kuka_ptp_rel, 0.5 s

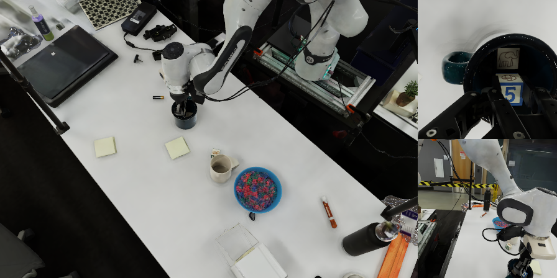R joints -19 30 -8 -114 7 144 26, 546 -268 79, -1 1 -100, 84 54 0, 30. Camera 1008 279 1188, -35 -30 -89, -66 75 0

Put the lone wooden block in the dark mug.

PTP_REL {A1 -0.15, A2 0.85, A3 0.17, A4 0.13, A5 0.16, A6 0.73, A7 -0.13}
GRIP(0.3)
